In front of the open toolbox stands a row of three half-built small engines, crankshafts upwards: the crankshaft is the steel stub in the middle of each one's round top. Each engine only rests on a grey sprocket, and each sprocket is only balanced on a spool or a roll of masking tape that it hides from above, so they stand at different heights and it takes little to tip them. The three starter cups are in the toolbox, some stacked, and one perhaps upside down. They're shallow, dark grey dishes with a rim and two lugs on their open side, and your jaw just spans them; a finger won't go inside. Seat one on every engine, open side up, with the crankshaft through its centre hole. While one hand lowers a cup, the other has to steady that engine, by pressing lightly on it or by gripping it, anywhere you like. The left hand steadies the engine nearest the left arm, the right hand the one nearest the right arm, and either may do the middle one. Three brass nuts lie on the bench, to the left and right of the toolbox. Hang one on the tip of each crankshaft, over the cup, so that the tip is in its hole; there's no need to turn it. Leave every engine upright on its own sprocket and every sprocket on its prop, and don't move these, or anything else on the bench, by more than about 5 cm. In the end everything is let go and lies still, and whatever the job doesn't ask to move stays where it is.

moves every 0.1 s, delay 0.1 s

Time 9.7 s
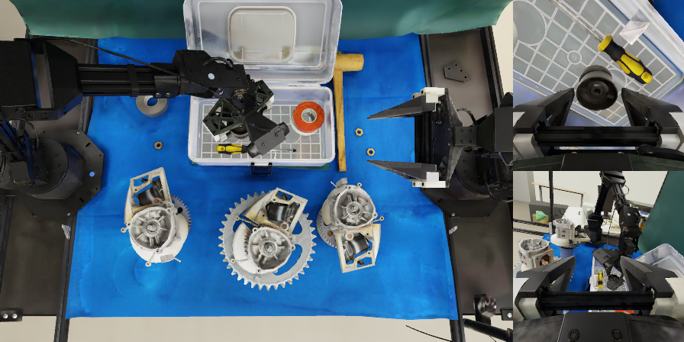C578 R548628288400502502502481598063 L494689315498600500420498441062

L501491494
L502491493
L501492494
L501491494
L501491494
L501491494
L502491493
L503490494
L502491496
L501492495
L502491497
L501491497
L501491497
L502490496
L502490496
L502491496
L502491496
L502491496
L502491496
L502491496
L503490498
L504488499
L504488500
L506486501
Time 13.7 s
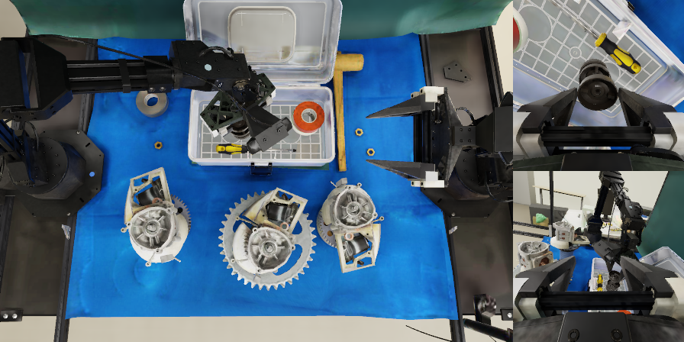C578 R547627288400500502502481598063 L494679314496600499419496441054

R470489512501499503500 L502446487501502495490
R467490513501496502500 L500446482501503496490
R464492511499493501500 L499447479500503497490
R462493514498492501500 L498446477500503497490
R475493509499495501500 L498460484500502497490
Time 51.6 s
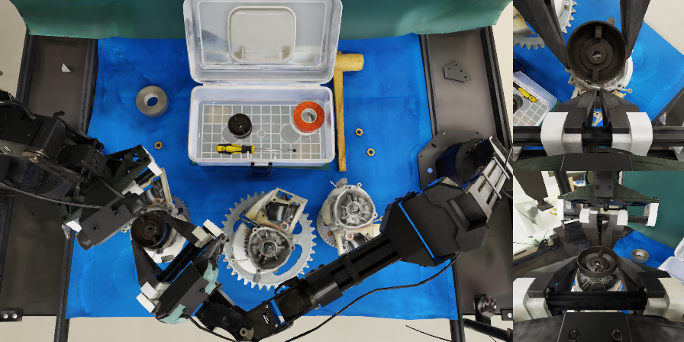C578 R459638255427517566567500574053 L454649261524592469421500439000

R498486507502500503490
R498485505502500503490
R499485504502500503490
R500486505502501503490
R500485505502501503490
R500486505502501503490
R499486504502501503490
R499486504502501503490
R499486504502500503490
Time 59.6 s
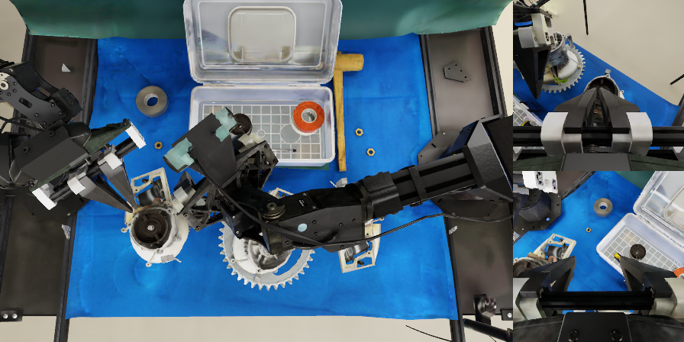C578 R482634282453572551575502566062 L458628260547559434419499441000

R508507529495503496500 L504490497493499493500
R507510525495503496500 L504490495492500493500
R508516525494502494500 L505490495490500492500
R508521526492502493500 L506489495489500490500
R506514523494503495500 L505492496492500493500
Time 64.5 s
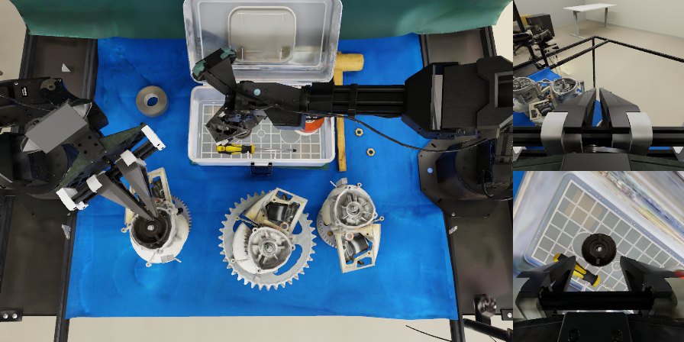C578 R494685315491598516583499556062 L467623257562517423422500437000

R499512509 L497496495
R501513508 L497496495
R500511506 L498495496
R500508505 L498496495
R500508505 L498496496
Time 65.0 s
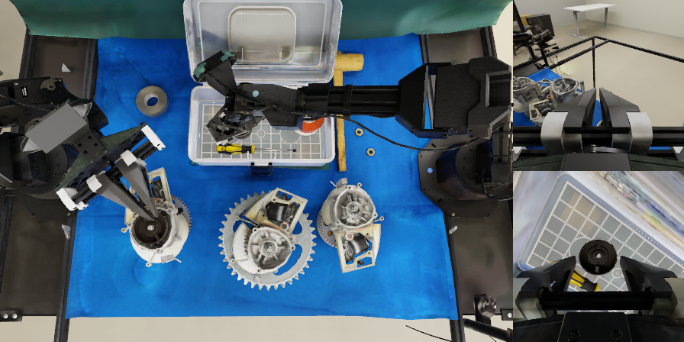C578 R494689316491598516583499556062 L467623257562517423422500437000

R501508505 L497496495
R501509505 L498496496
R501507504 L498496496
R500504505 L498496496
R500501503 L497496495
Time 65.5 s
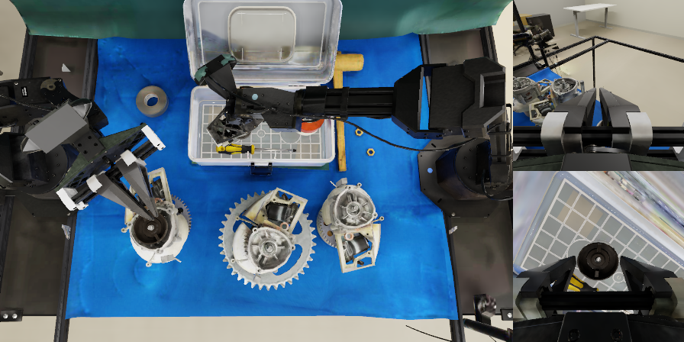C578 R494693317490598516583499556062 L467623257562517423422500437000

R501501504 L497496495
R501500504 L497494495
R501500504 L498495495
R500498504 L498496496
R500499504 L498496496
R500499504 L498496496
R501500504 L498496495
R500499505 L498495496
R500499504 L498496495
R500499503 L497496495
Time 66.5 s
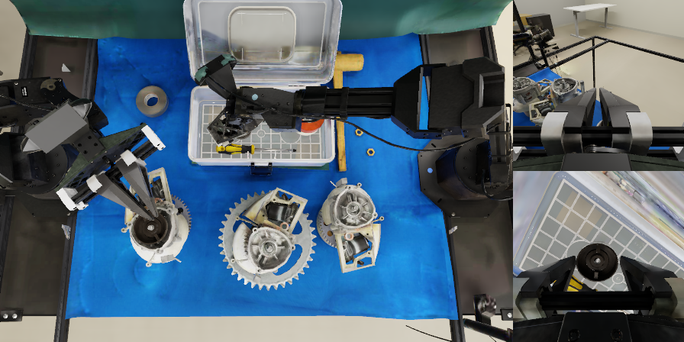C578 R494693317491598517583498556062 L467623257562517423422500437000

R501500503 L498495496
R500499502 L498497495
L497496495
L498495496
L497496495
L498496495
L498495495
R498499497 L497495495
R497498496 L498496496
R497496495 L498496495
R494494493 L497496495
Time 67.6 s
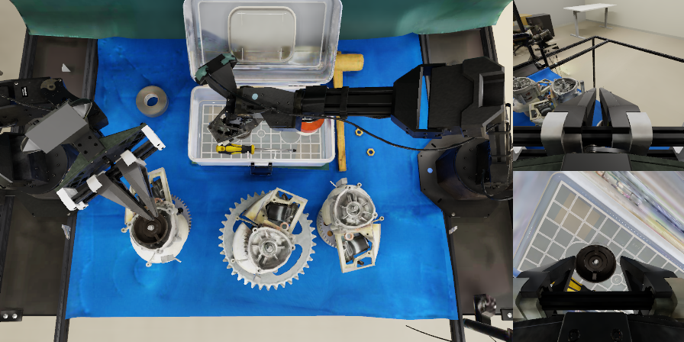C578 R494693318491598517583497556062 L467623257562517423422500437000

R495495494 L498495496
R495496495 L497496495
R496496496 L497497496
R496496497 L498496496
R496498497500499501460 L498496495
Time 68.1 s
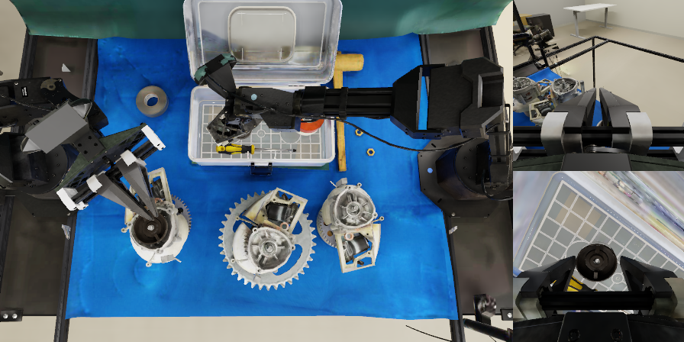C578 R494692317492598517583497556062 L467623257562517423422500437000

R496498496500499501460 L497495495
R496497496500499501460 L498496496
R496497495500499501460 L498496496
R496497497500499501460 L498496495
R497491496 L497496495
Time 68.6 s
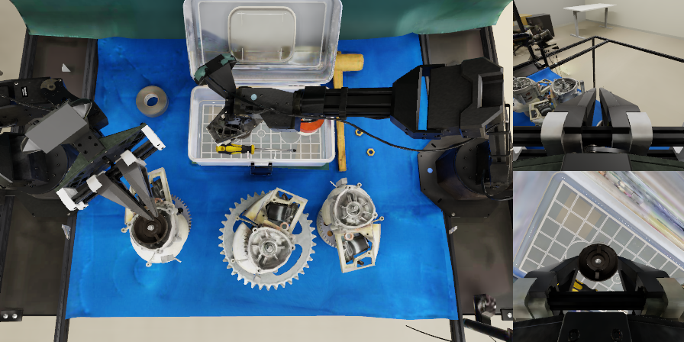C578 R494693317491598517583497556051 L467623257562517423422500437000

R496484495 L497496495
R497470496 L498496496
R495456496 L497496495
R495453496500499503490 L497496495
R495449491500499504490 L498496496
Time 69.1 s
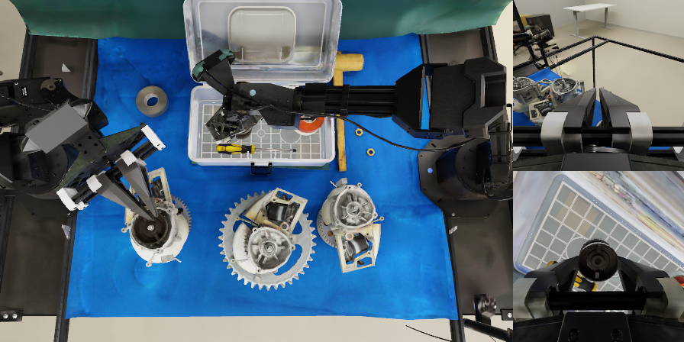C578 R495687317494598517583495555051 L467623257562517423422500437000

R497448486501499504490 L498496496
R498447483501498504490 L497496495
R499449477500499504490 L498495495
R502453474500500504490 L498495496
R503452470500500505490 L498495496
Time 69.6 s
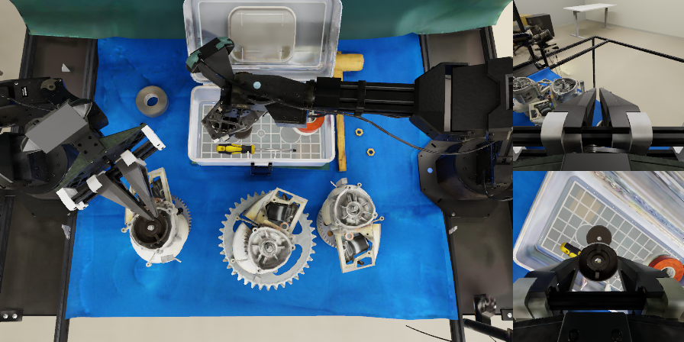C578 R495671312494598517583496555051 L467623257562517423422500437000

R501463476500500505490 L497495495
R502464476500500505490 L498495496
R504463475500501504490 L497496495
R505457470500501505490 L497495495
R504463475500500505490 L498495496
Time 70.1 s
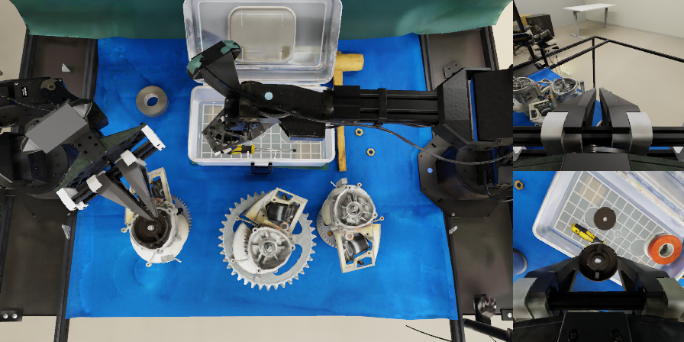C578 R497659302492598517584498554050 L467623257562517423422500437000

R504465476500499504490 L497496495
R504462474500500505490 L497495495
R506457471500501506490 L498495496
R505465475500500505490 L497496495
R505468472500499505490 L502496496
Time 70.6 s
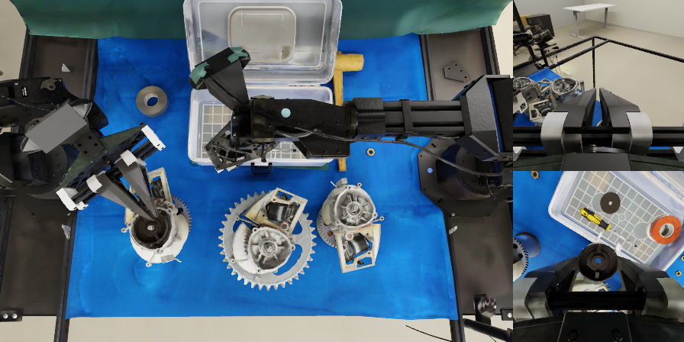C578 R500648292489598518585500553050 L467623257562517423422500437000

R507469471500499504490 L504497495
R509465467500499504490 L507496495
R507471472499498504490 L506495495
R507475471499498503490 L512494495
R508476468 L521497495
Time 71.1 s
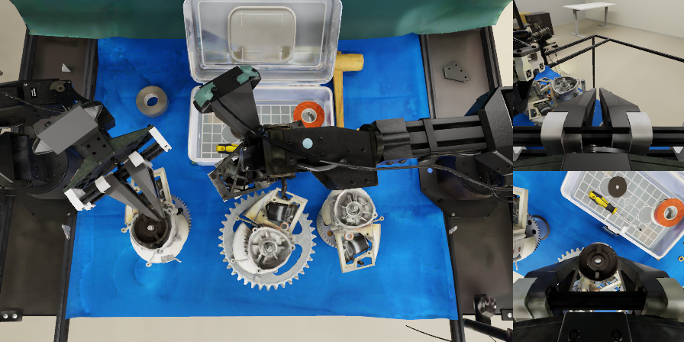C578 R502640281487598517585502553050 L469625257562517423422499437000

R511475462 L527496495
R508480469499498502490 L519495494
R509485468500497501490 L522496495
R510487466500498500490 L528497494499502497500
R512489460500498499490 L534498494500502497500
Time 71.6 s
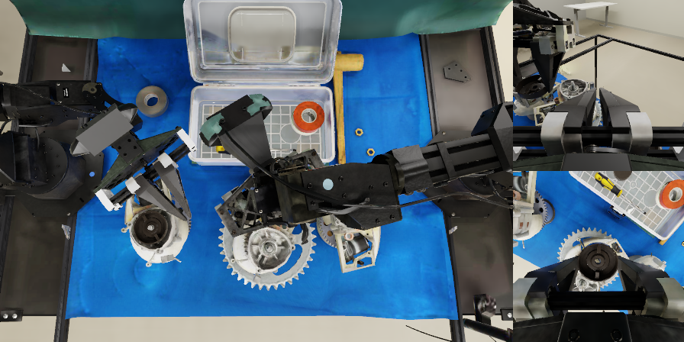C578 R506634268487598517584502554050 L479627257562517423422499437000

R508494468 L524495494
R508498467501497498490 L526495494499501497500
R509500466501498498490 L532495493499502497500
R510501462501498498490 L535497492499502498500
R511504459 L537498493499502497500
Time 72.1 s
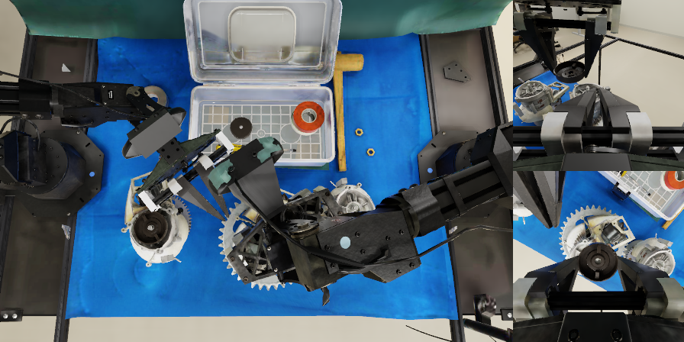C578 R510633254489598518583499556050 L493631257562518423422498437000

R510507463 L535497493500502497500
R508506473 L527495493500502497500
R505508483 L520496493499502496500
R503512490 L516498492499502496500
R502512495 L513497493499502496500
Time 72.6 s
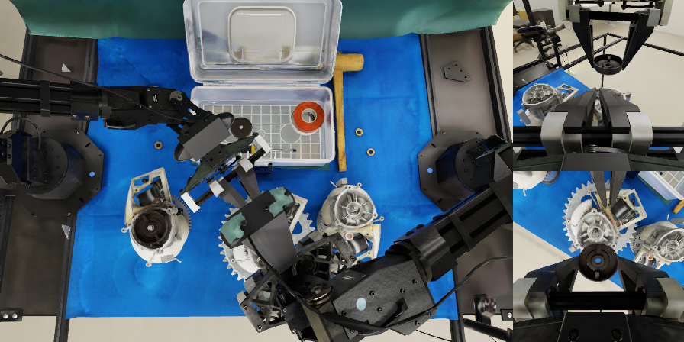C578 R513636242489598517582499557050 L507635257562518423423498437000

R502510495 L510495493499502496500
R503506496 L507492493499502496500
R502503496 L504491493500502496500
R503500497 L502493493500502496500
R503498497 L501494493500502496500
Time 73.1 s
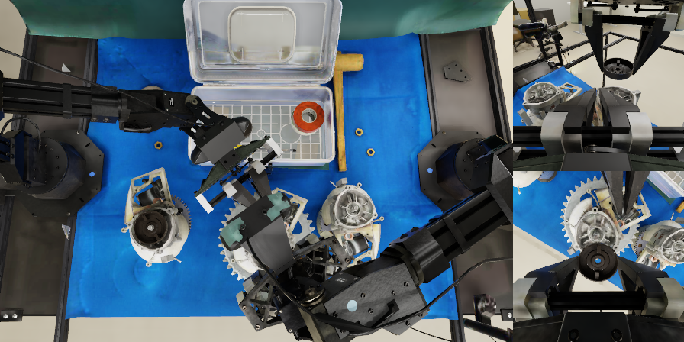C578 R513640241490598518582498557050 L511639257562518424423498437000

R503499497 L502493493499502496500
R503498497 L501493493499502496500
R503497497 L500492493499502497500
R502497497 L498488492499503497500
R503497497 L498488493499502496500
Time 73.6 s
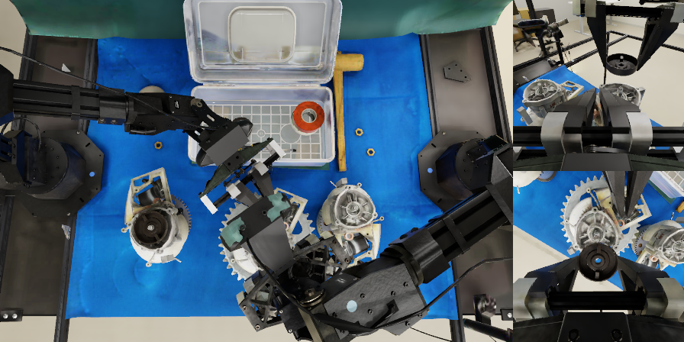C578 R513640241490598518582498557050 L512642257562518424423498436000

R502497496 L498486493499502496500
R503496497 L498486493499502496500
R502497498 L497486492499503497500
R502497498 L497488492499503497500
R503497498 L497488492499503497500
R503498498 L497488493500502497500
R502498498 L497487493500502497500
R502497497 L498487493499502497500
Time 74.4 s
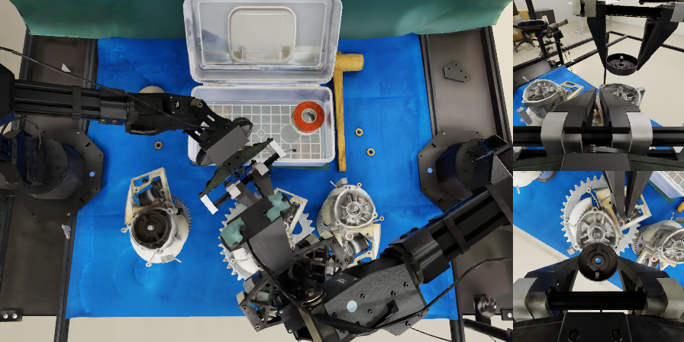C578 R513640241490598518582498557050 L512642257562518424423498437000

R503496497 L497487493499502497500
R503497497 L497488493499502497500
R503497497 L497487493499502497500
R502498497 L497486492499503496500
R503497497 L497487492499503497500
R499498502501499499490 L494493490499502497500
R496500505 L492499487499502497500
R491502509502500500490 L492506488499502497500
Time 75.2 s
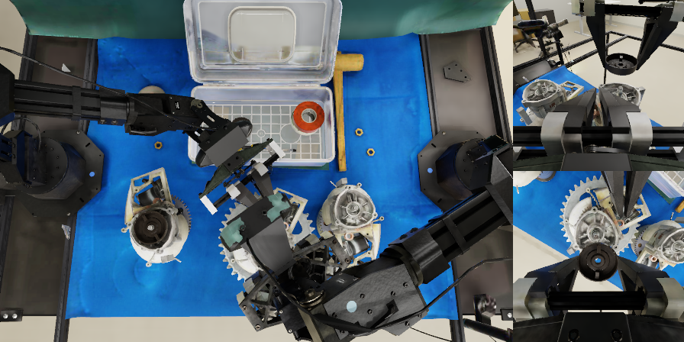C578 R513640241491598518582497557050 L511642257562517424423499437000

R488502513 L494508489499502498500
R489502514 L496506492499502498500
R493500508501500500490 L496499492499502497500
R495501504 L497496492499502497500
R496503503 L496497493499503497500
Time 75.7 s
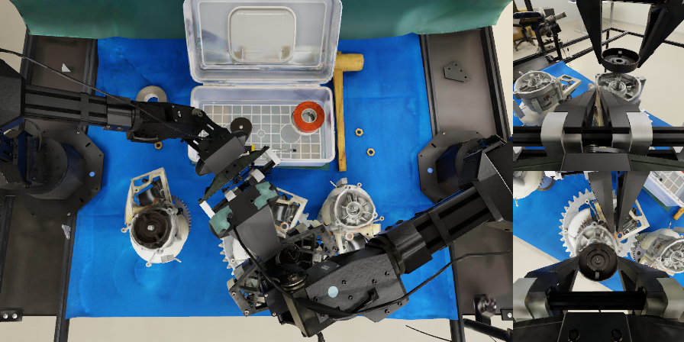C578 R510642245492598520583496556050 L511649256563518424423499436000

R495504505 L496497493499503497500
R496505503 L497494493499503497500
R499503502 L497494492499502497500
R500503502 L497497494499502498500
L498497493499502498500
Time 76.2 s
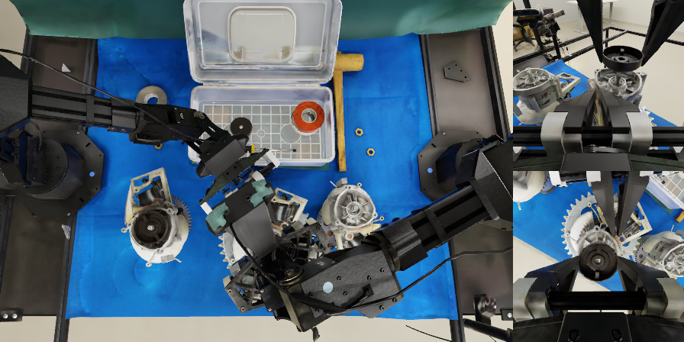C578 R508642246490598520583497556050 L511651256562517424423499437000

R500503500 L497498493499502498500
R500503501 L496496492500503498500
L496497493
L497497494
L497497494
L496497493
L497497494
L497496494
L497497494
L497496493
L497497494
L497496494
L496497494
L497497494
L497496494
L497496495
L496496494
L496497494
L496497493
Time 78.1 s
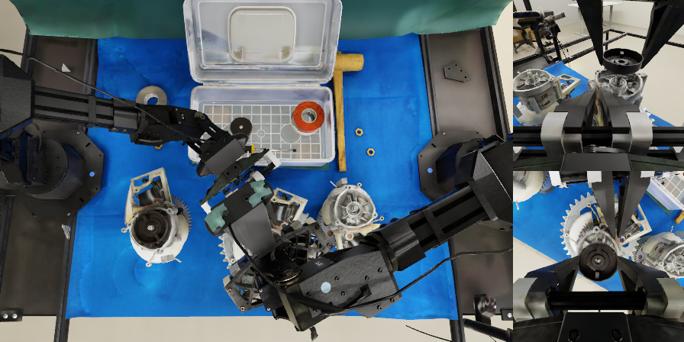C578 R508643246491597520582496557050 L511651255562516424423499437000

L497496494
L496497494
L497497494
L497496494
L496496494
L497496494
L496498494
L496497494
R501500500 L497499494
R501502501 L497501494
R501502502 L496499494
R500504500 L496499494
R500502500 L496498494
R501503500 L496499494
R501502501 L496500493
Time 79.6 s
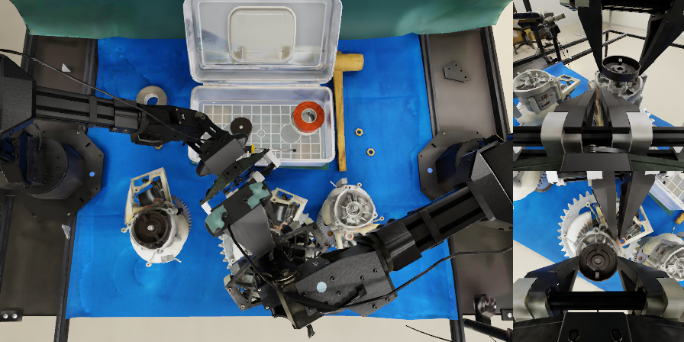C578 R508646246492597521582494557050 L511651255562515423423499437000

R501501500 L496499493
R501498500 L497499495
R501495500 L497500495
R500493500 L496500494
R501492500 L496499494
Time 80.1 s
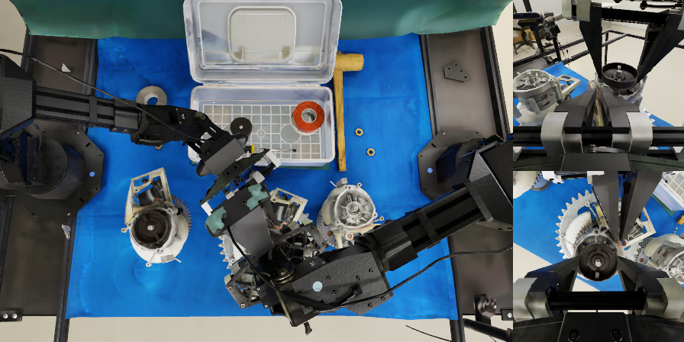C578 R508649247492597521582494557050 L511651255562515423422499437000

R501492500 L496499494
R500492501 L497500494
R501491501 L496500494
R501492500 L496499493
R500492499 L497499494
R501492499 L497498494
R501493500 L496498494
R501492500 L497499495
R501493500 L496499494
R501492500 L496499493
R501493500 L496499494
R500493501 L496500494
R501494501 L496499493
R501493500 L496499494
R501494500 L496499493
R501494500 L496499493
R501495500 L496500494
R501496500 L496499494
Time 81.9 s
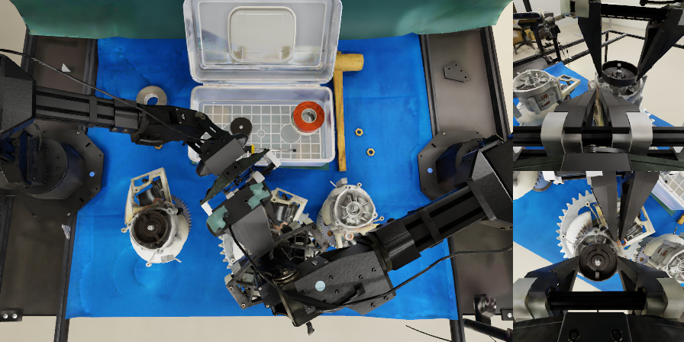C578 R509648247492597521582495557050 L511651255562515423422499437000

R500496501 L496499493
R500497500 L496500493
R500497500 L497500495
R500497500 L496499494
R500497500 L496500493
R500497500 L497498494
R500497500 L496499493
R501496499 L496500495
R500497500 L497499494
R500498500 L496499494
R500497501 L496498494
R500497500 L496499494
R500497500 L496499494
R500497500 L496499494
R500497500500500500514 L496499494
R500497500500500500513 L496499493
R500496500500500500511 L496500494
R499496499 L497499494
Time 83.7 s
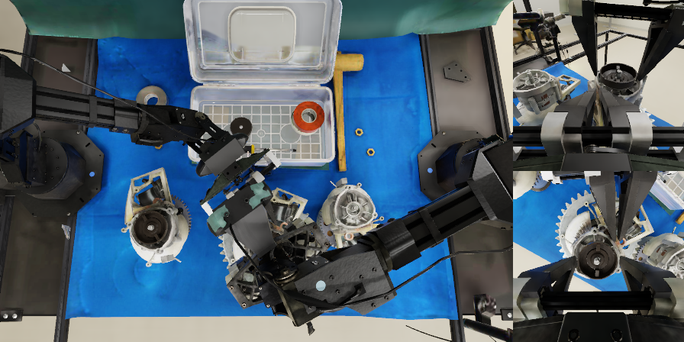C578 R509648247492597521582494557061 L511651255562515423422499437000

R498497500 L496499494
R498497499 L496500494
R498497498 L496499494
R499497499 L493493497
R498498500 L490489501
R498498500 L483478507
R498498499 L478468512
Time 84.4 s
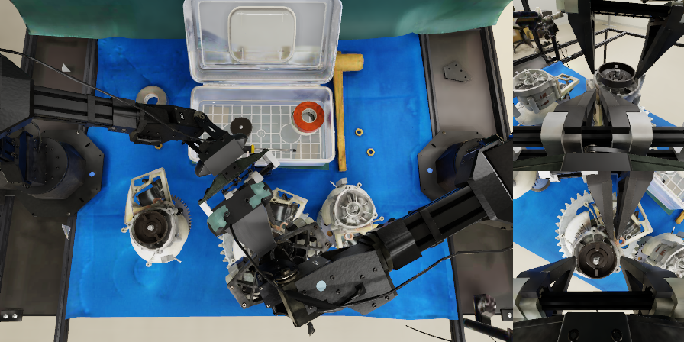C578 R509648247492597521582494557062 L509651256561517423422499438000

R498498499 L480464513500500497500
R499498499 L477462511501500499500
R498497498 L473461509503500503500
R498498499 L475464509504499503500
R498493500 L474465510508496504540
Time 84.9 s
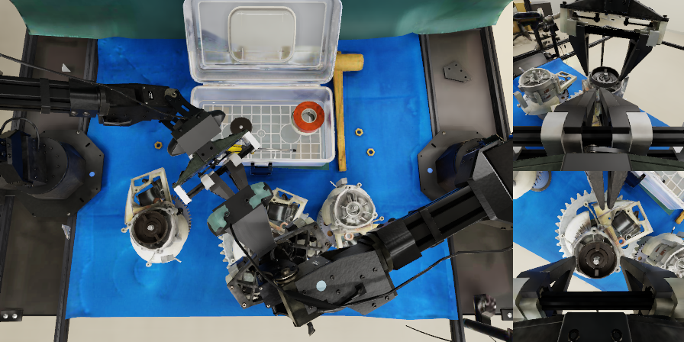C578 R509648247492597521582494557062 L500640261561522424423496437000

R499487500 L471466510510493507540
R499486499 L476469509509494505540
R495477510 L474469510510491503534
R493467520 L470468512511487504520
R490474532498506502500 L470465513510484501509
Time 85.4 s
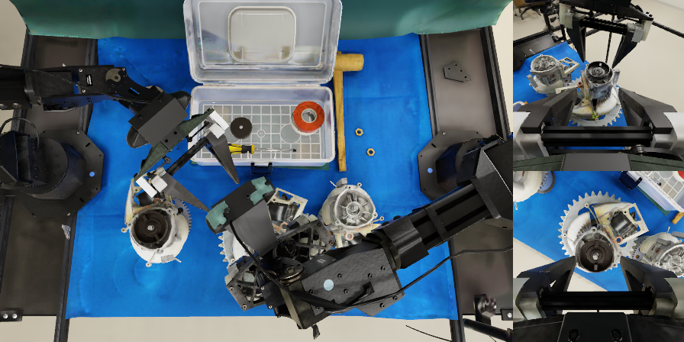C578 R509640248491598520582495557062 L489630266566539435432494427057

R489486539496512503500 L471468511509485499500
R490494535496512503500 L476473506507488498500
R492493535496513504500 L477478507505488498500
R492495536496514505500 L477480510503486497500
R493498533496514504500 L479481509502487496500
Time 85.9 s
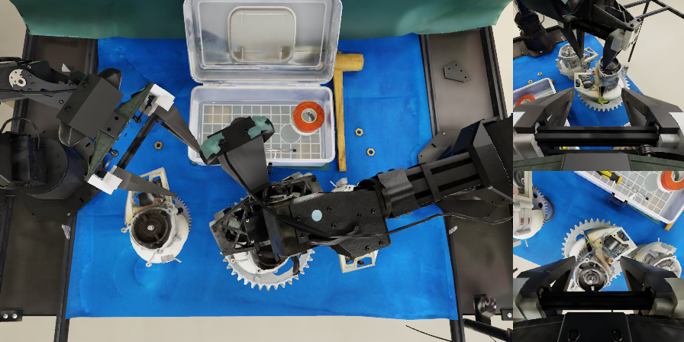C578 R505635264491598518590501543062 L478619273578546457452500412062

R493503534496514503500 L480486511502487496500
R493507536496515502500 L480492514501486496500
R493509534496514501500 L482492514501487496500
R493513534496514500500 L485499515500488497500
R493519533496514499500 L488506516499487498500
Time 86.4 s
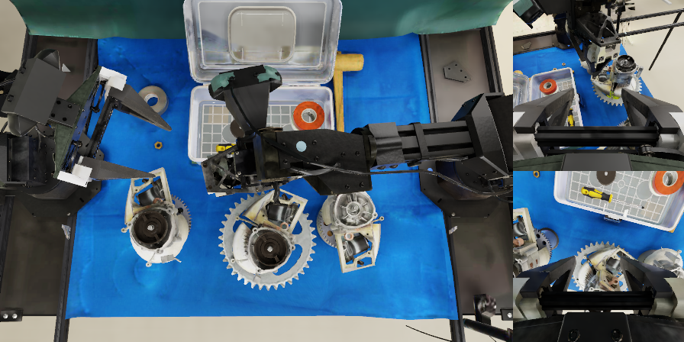C578 R502637279491599514598506521062 L470616280587543477474501404062

R493522531496514499500 L489508517499487499500
R493529529496514497500 L493508515499489499500
R493536527495514496500 L495510512500491500500
R493537528495514496500 L497510509500492500500
R493539528495514496500 L499505504487489500500
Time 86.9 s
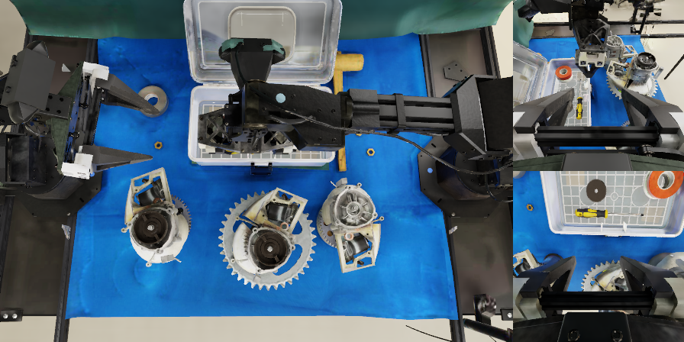C578 R499646293494599510600506499062 L466621287590543493493498400062

R494538527496514496500 L499501500474486501500
R494539526495514496500 L500498498467485501500
R496529517497509496500 L501497498478490500500
R495529516497509497500 L500497499476490500500
R495532519496511497500 L500498499469486501500
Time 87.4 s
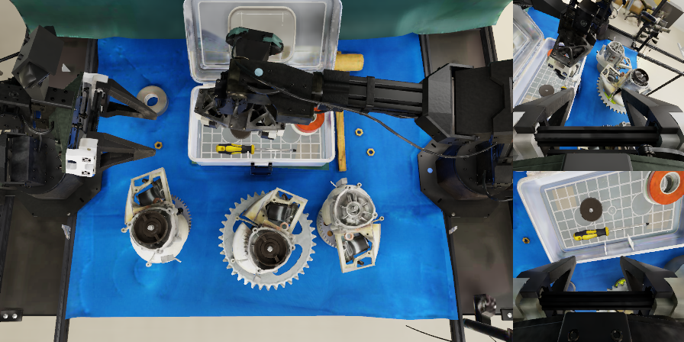C578 R497659303499600505598502479062 L465622288590543495514460409062

R494536522495513498500 L501497500465483501500
R495538525496510498500 L501496500458480502500
R495537522498506499500 L501498500454479502500
R497528514498503499500 L501497500468485501500
R498527507 L501498501472487502500
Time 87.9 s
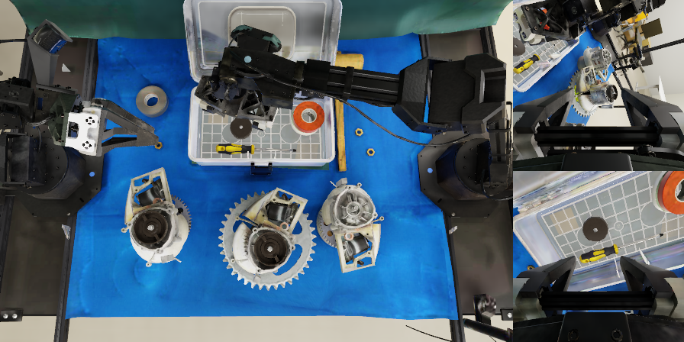C578 R495671313501600501594499465062 L465622288591542494536416458062

R500526506 L501498501473487502500
R499527505 L501498501474487501500
R499524504 L500497500479490501500
R500518503 L501498500487494500500
R501515501 L501497500486493500500
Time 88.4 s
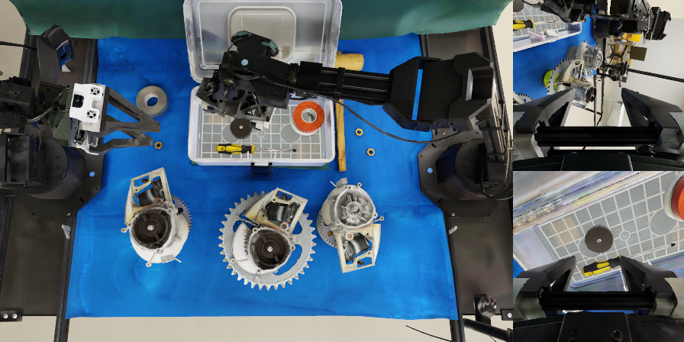C578 R494679315501600500593499464062 L465622288591542494542409502062

R501515501 L501498500484492501500
R501515500 L500497501483491500500
R501515501 L501497500484492500500
R501516500 L501496500484492500500
R502515501 L501498499484493501500
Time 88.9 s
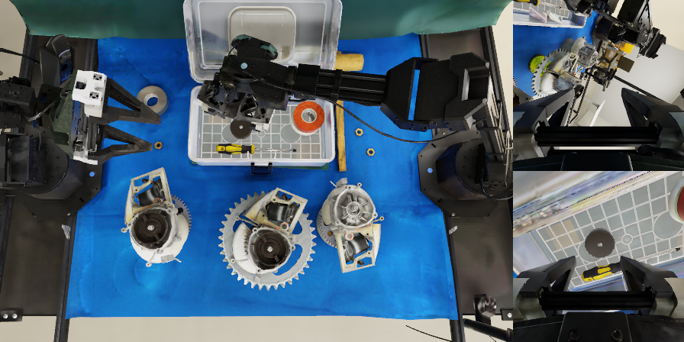C578 R494683316501600500593499464062 L465622288591542495541415534062

R502513500 L500498499469486501500
R501508500 L500498500455479502500
R502508500 L501498499468485502500
R502507500 L501499499488494501500
R502507500 L501497499
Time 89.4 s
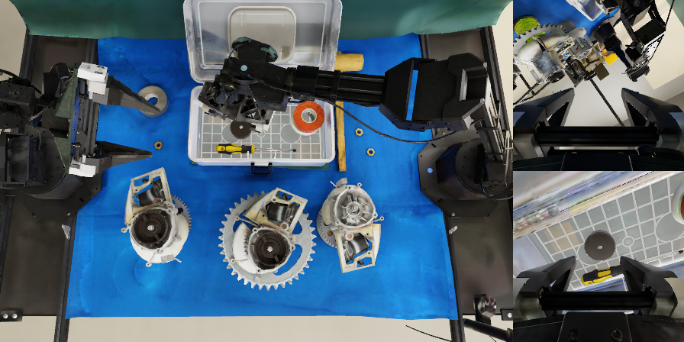C578 R494685316501600500593499464062 L465622288591542496530443577062

R502506500 L501497499
R501506499 L501497498
R501506500 L501497497
R501504499 L501496498
R501504499 L501497498
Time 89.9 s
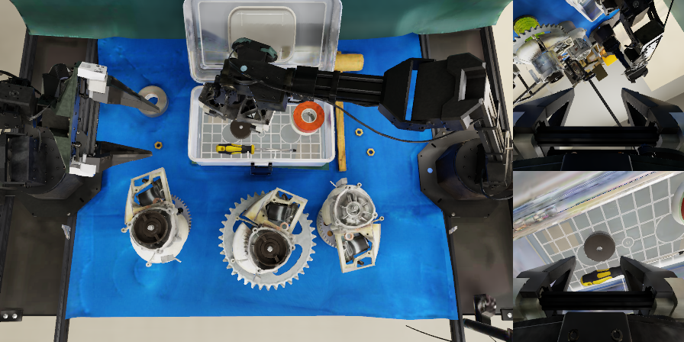C578 R494686316501600500593499464062 L465622289591542496529444577062

R500503500 L501497497
R500503500 L501497498
R501503500 L501497497
R501504499 L501497497
R501504499 L501497497
R500503500 L501497498
R500503500 L501496498
R500503500 L501496498
R500503500 L501497498
R500502500 L501497498
R500502500 L501497498
